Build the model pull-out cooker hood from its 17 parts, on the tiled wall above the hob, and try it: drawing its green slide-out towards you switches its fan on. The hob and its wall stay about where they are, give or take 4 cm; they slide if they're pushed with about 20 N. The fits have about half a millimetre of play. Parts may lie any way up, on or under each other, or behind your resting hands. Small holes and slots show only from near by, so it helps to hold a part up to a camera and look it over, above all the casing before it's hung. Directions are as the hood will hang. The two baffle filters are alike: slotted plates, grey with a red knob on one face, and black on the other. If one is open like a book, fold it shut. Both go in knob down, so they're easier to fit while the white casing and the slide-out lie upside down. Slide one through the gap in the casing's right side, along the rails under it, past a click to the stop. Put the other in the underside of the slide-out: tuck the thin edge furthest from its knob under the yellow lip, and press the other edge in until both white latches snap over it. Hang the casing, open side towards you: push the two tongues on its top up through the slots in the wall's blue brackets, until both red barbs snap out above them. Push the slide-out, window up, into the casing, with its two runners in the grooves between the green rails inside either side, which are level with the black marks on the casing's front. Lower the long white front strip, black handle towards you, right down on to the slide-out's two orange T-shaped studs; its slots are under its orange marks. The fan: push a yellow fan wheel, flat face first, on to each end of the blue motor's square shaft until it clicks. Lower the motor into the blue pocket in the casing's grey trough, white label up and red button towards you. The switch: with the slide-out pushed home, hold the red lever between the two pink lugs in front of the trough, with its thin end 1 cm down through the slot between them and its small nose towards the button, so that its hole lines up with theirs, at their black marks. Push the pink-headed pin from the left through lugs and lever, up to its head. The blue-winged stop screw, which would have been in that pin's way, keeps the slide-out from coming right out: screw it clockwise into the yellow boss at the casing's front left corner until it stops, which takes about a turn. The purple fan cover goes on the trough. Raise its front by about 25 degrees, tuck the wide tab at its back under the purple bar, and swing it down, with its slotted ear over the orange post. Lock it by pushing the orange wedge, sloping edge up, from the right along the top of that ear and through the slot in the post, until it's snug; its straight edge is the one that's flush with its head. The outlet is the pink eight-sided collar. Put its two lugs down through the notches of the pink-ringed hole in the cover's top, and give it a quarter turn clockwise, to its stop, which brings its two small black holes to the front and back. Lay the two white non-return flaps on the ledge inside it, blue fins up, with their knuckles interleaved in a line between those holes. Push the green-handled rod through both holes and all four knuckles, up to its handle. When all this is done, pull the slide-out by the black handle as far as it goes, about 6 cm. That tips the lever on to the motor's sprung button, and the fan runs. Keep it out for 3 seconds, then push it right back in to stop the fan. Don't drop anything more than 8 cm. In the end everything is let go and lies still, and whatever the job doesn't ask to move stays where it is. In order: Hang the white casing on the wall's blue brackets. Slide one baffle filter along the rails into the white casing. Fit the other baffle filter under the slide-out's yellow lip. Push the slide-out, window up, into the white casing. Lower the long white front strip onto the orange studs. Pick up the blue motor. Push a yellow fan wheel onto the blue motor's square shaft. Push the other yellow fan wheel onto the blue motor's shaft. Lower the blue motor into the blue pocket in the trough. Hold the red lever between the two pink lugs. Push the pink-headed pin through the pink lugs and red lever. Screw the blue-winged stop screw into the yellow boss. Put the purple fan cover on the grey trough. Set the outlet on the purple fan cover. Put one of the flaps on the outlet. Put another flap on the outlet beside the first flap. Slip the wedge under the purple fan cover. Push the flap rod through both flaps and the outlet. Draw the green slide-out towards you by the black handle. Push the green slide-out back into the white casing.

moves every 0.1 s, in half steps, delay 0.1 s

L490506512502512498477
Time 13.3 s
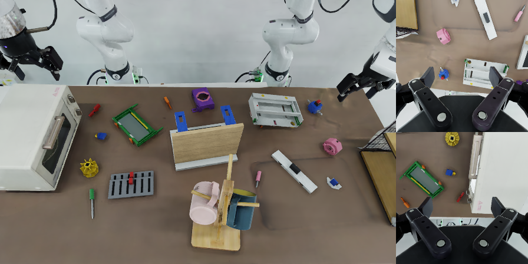C554 R392624383494599512400495493088e399583489 L621639384500600509401501486088e610583496

L479512524504524498477
L459522545506542496479
L445528565508554492500
L430536590508568490500
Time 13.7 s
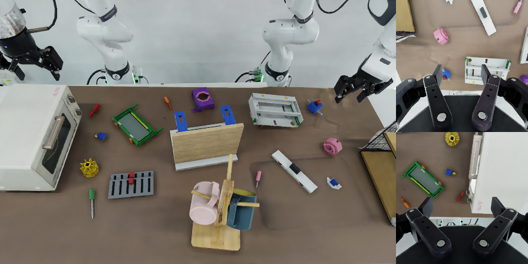C554 R392624383494599512400495493088e399583489 L618642386500599511400500498065e610583497

L419540608508578486500
L415546622508584486500
L413552626506588486500
L415558626504592488500
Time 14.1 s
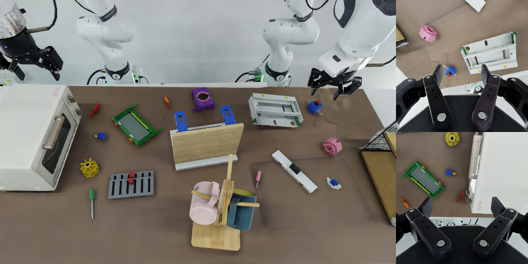C554 R392624383494599512400495493088e399583489 L602650401511598518409502541065e608582507

L419564624504592488500
L425568622504592488500
L427572620504592488500
L433574613504588488500
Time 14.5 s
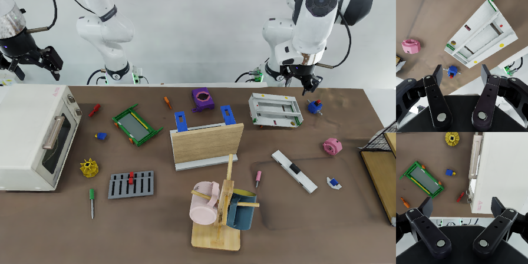C554 R392624383494599512400495493088e399583489 L589659416521596517433501574065e608581518

L440574607502584490500
L454574593502576492500
L464572581500570492500
L485570562500558494500
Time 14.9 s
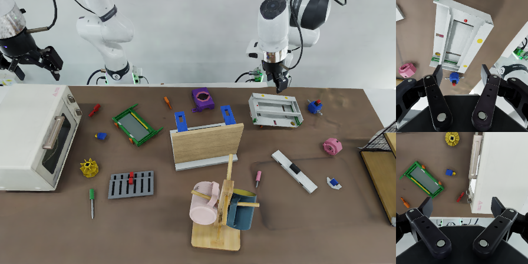C554 R392624383494599512400495493088e399583489 L577671431530595512468498595065e611583527

L497568548498550494500
L513562528496534496500
L522556517494522498500
L520534508492514500500
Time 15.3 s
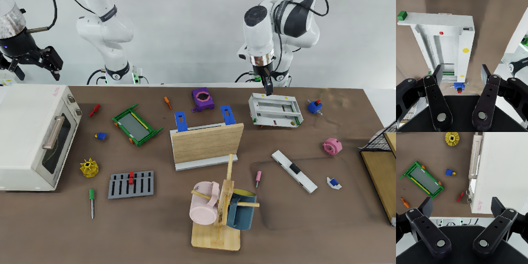C554 R392624383494599512400495493088e399583489 L575682438534594508489495599065e613583530

L516514504492510500500
L512496502492508500500
L510488500492506500500
L508488498492506500500
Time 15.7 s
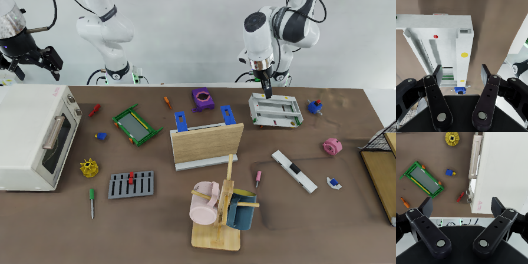C554 R392624383494599512400495493088e399583489 L576687439535593508491495599065e613583530

L510488498492506500500
L508490502492504500500
L504494504
L502498504
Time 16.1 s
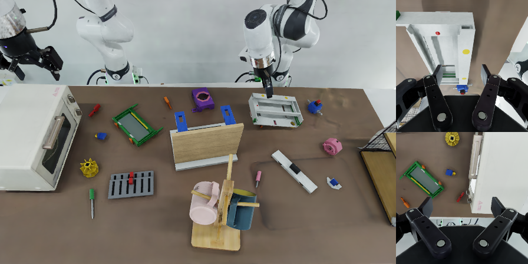C554 R392624383494599512400495493088e399583489 L577685438535594504493498600065e614584532

hold
hold
L498504496
L498502496
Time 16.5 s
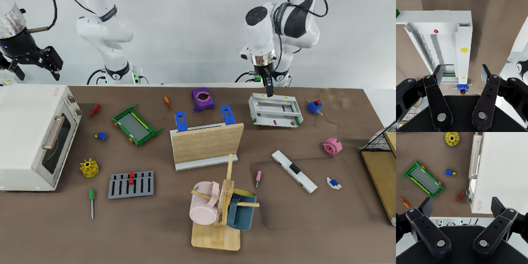C554 R392624383494599512400495493088e399583489 L578685439535594503494499600065e615584534

L498502496
L498502498
L496502498
L496502498
L496502498
L504524498
L512544498
L518558498
L522564501
L520556500
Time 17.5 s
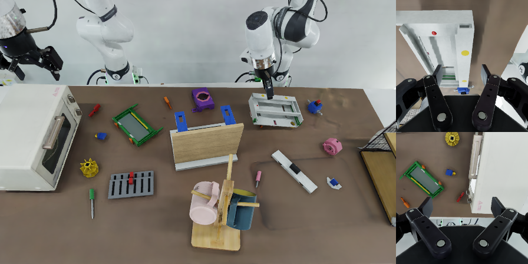C554 R392624383494599512400495493088e399583489 L579691439535594503495499600065e615584533

L518548498
L516540498
L516534496
L516530496
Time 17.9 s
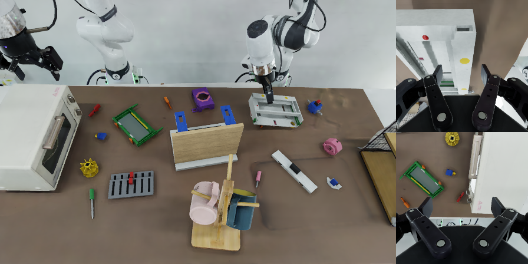C554 R392624383494599512400495493088e399583489 L581697440535594503495499600065e615584531

L516528496
L514520494
L510514494
L508508494
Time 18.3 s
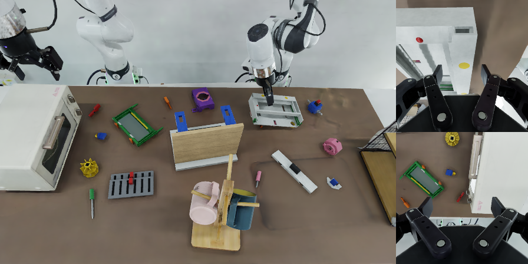C554 R392624383494599512400495493088e399583489 L582700440535594503495499600065e614583531

L508506494
L508506494
L508506494
L506506494
L504506496
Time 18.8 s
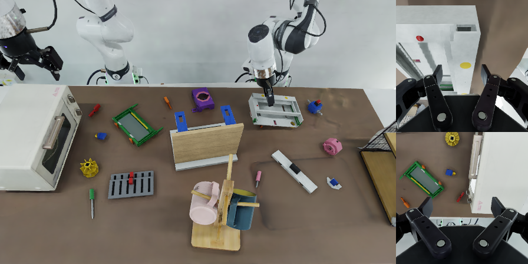C554 R392624383494599512400495493088e399583489 L583700440535594503494499600065e614583530

hold
hold
hold
hold
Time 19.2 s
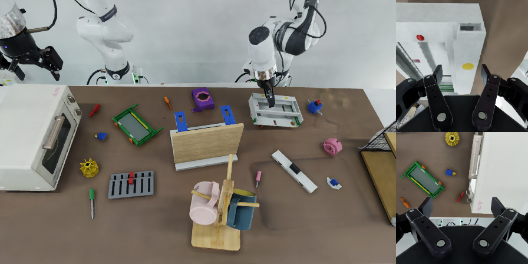C554 R392624383494599512400495493088e399583489 L583701439535594504493499600065e613583530

hold
hold
hold
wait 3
L500496500502502500460
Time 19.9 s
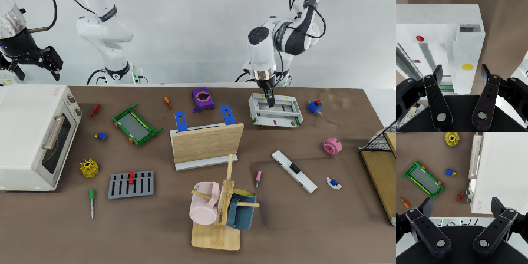C554 R392624383494599512400495493088e399583489 L583701439535594503493499600065e613583530

L500496500502502500460
L500496500502502500460
L500498500502502500460
L500498502502502500464
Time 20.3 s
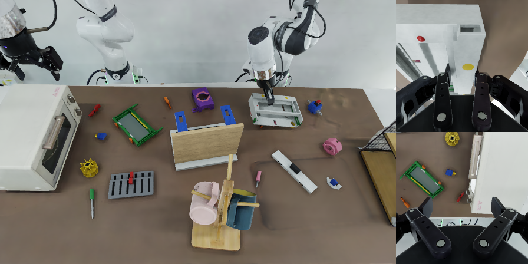C554 R392624383494599512400495493088e399583489 L583701439535594503493499600037e613583530

L500498502502502500464
L500498502502502500464
hold
hold
hold
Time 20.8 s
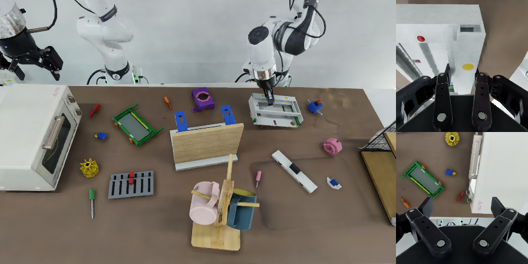C554 R392624383494599512400495493088e399583489 L583701439535594503494499600037e613583530

hold
hold
hold
hold
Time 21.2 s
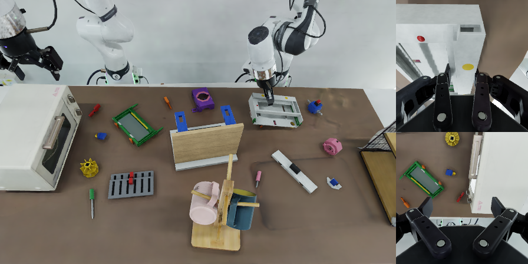C554 R392624383494599512400495493088e399583489 L583701439535594503495499600037e613583530

hold
R512500506510508492479 L500488500
R526502513518514486479 L500478500
R549500523531526475480 L498464498
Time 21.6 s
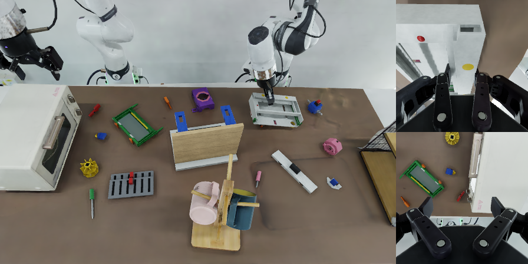C554 R393625385495599516400496494070e398584488 L584700439536593504494498600037e613583530

R569498524539534467500 L496450498
R587496528549540459500 L494426498496502504490
R595496528553544457500 L492404502494504506490
R601496530557546455500 L476384501488514512490
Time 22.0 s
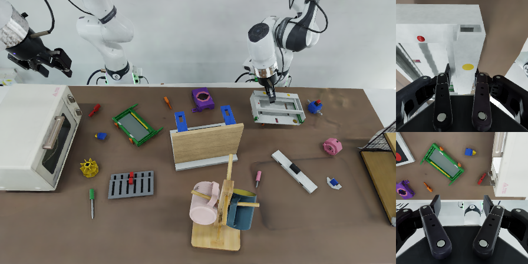C554 R404625391514593533401511510067e397586481 L584695438537593505495496600037e614583531

R603494534559548453500 L458372501482524520490
R607492540559548453500 L432366500473536527490
R607488544561548453500 L416364504469544531490
R611490553561548453500 L404368504467550535490
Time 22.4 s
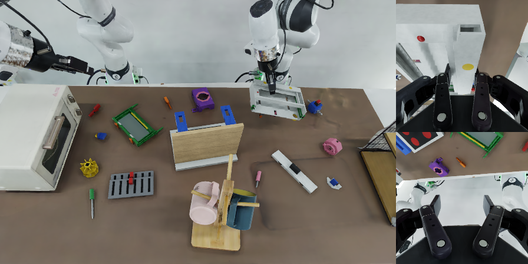C554 R420626396545573552412527539067e395589473 L578677435532594494508504600037e619586538

R615490561563548453500 L396372502465554537490
R617490567563550453500 L388376495463556539490
R620490571561552453500 L384380491463558541490
R624490571561554455500 L380382489463560541490
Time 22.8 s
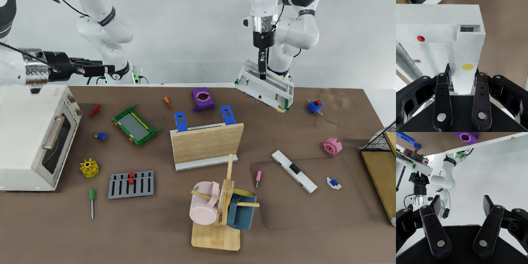C554 R437625402571541558430528565067e394588476 L564658433514595472532522592037e628591546

R626490573561556455500 L380382489463560541490
R630490573563556457500 L378382489463562541490
R634492571563556457500 L376382491463562541490
R632492569561554461500 L378384493465562541490
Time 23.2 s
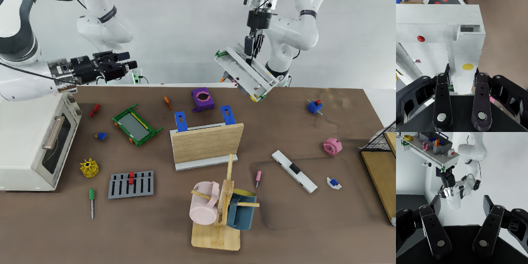C554 R456623409589504546454518587067e397584488 L547642429488588455553544572037e637594546

R629492565557550463500 L382386497465560541490
R615490559551546469500 L392394500469556539490
R603490550547540473500 L402402500471552537490
R587486540538534481500 L414414500475546533490
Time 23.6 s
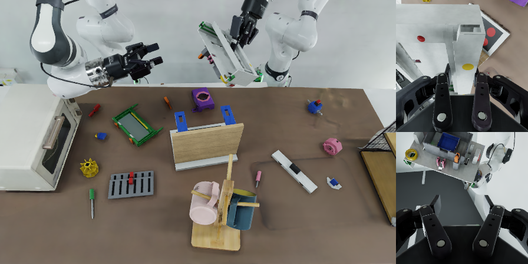C554 R476622416594474522477499597067e401581503 L531628426461576448563563546037e643594541

R577482532532528485500 L420424500477540531490
R564476521520518490500 L432438500481534528490
R554472513512512496500 L440448501485530524490
R534478505508508498500 L456464501492520520490
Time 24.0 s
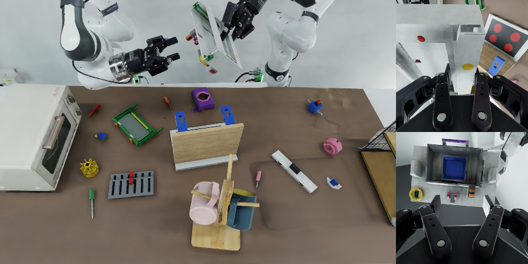C554 R488620421593464507487487598067e402581514 L522619426443566450563574525037e648594534

R516482498506506500500 L468472501496512516490
R506488496504506500500 L476474501498506514490
R502488496504506500500 L478474503498504514490
R502488496504506500500 L480474504498502514490
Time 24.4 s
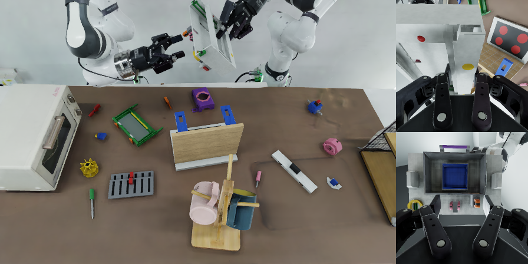C554 R491619422593464506488486598067e403581516 L520618425439563452563575520037e649594530

R502488496504506500500 L480476504498502514490
R502490502 L482482504498502510490
R502494506 L488490504500502506490
R502498506 L492496502
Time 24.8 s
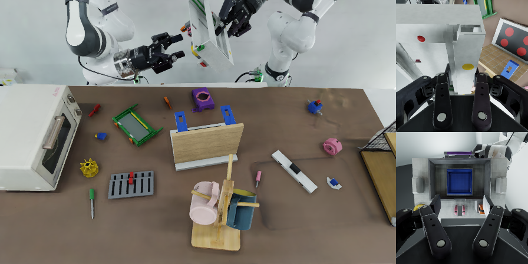C554 R491618420593463504490484598067e403581518 L518615426436560452559578519037e649594530

R500500504
hold
hold
hold
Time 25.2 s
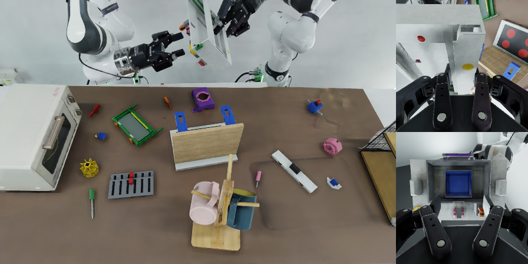C554 R491617421593464503491484598067e403582520 L517615426435559452558579519037e649594530

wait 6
R520492496
R538484495
R550480495
R556478495
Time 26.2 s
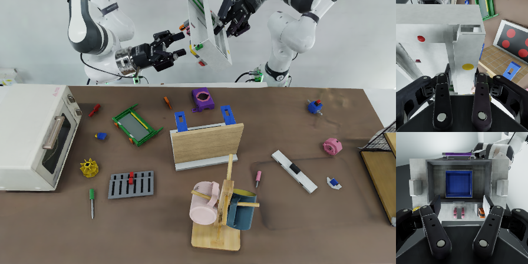C554 R493616421593463502491484598067e403582520 L517615426435559452558579519037e649594530

R550480495500498500500
R544482493
R538486491
R534488491
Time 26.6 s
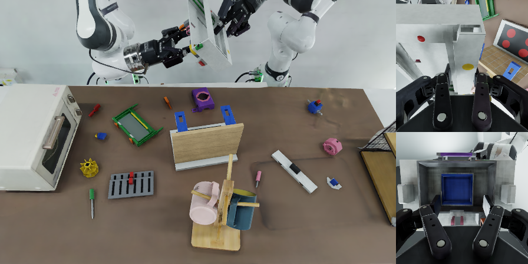C554 R500614422593463502491484598067e403582520 L517615426435559452558579519037e649594530

R532488493
R530490493
R524494493
R516496492
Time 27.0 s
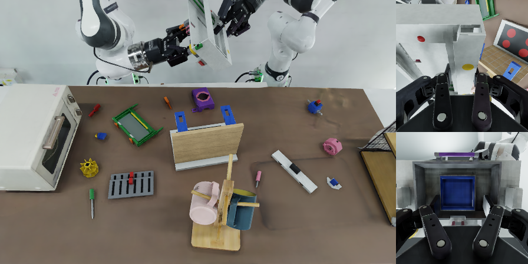C554 R504612422593463502491484598067e403582520 L517615426435559452558579519037e649594530

R512498492
R508498492
R508498492
R508498492
R508500492
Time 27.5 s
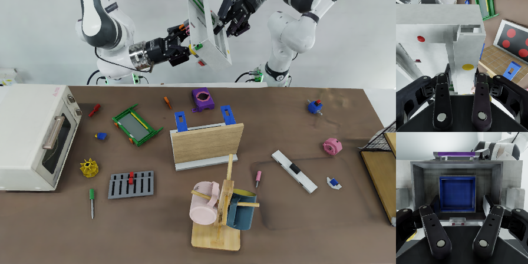C554 R504612422593463502491484598067e404582520 L517615426435559452558579519037e649594530

R506502494
R504502496
hold
hold
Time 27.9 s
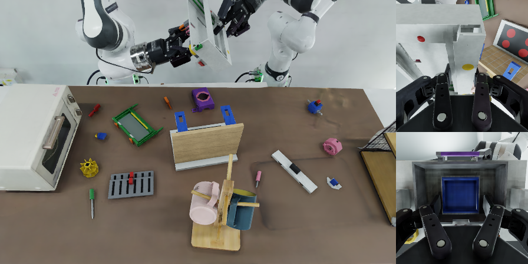C554 R505612420593463503490483598067e404582518 L517615426435559452558579519037e649594530

hold
hold
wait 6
R498500502500502500460
R498500502500502500460
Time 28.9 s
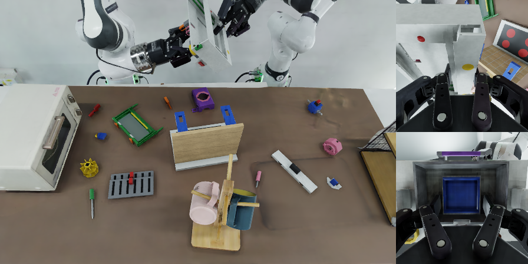C554 R506612420593463503490483598066e404582518 L517615426435560452558579519037e649594530

R498500502500502500460
R498498506498500498460
R498498506498500498460
R498498506498500498460
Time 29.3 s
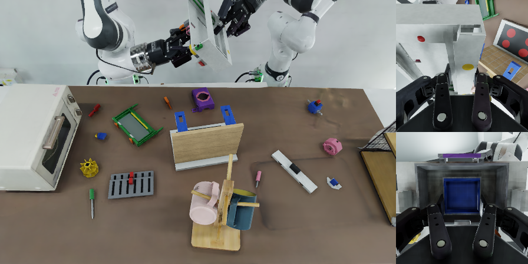C554 R505612420593463502491483598052e404582518 L518615425435559452558579519037e649594530

R498498506
R498498506
R498498506
R498498506
R500496506
R500496504
R500496504
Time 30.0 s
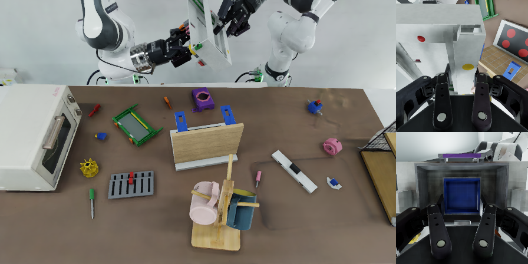C554 R505612420593463502491483598052e404582518 L517615426435559452558579519037e649594529

R500496504
R500496502
R500496502
R502496502
R502496502
R502496502
R502496502
R502496502
R502496502
R502496502
L502502500500500500514
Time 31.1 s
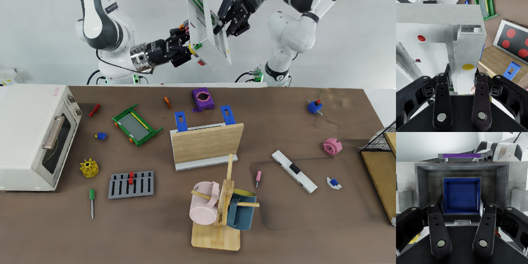C554 R505612420593463502491484598052e404582518 L517615426435559452558579519037e649594530

L502502500500500500509
L502502500500500500509
hold
R494504488
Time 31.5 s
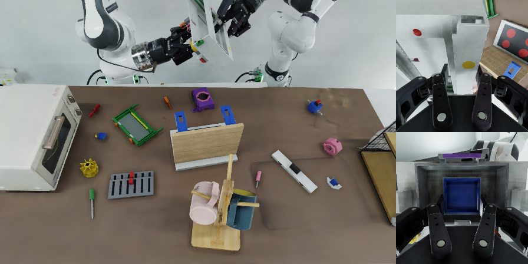C554 R506611422592462504489485598052e404582518 L517615426435559452558579519045e649594530

R492506484504504504490
R492506482504504504490
R492506484504504504490
R492504486
